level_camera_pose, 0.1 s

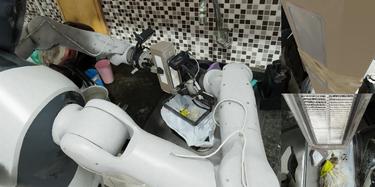R 24 587 638, -56 51 65, 75 0 66, 81. L -11 520 680, 79 -2 -62, -62 -4 -79, 63. Camera 731, -15 68 72, 98 21 0
R506647409444551565575500566081 L497630420579498438438496421063

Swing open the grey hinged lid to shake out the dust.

R506648410444552565575500566072 L497630420579499438438496422022
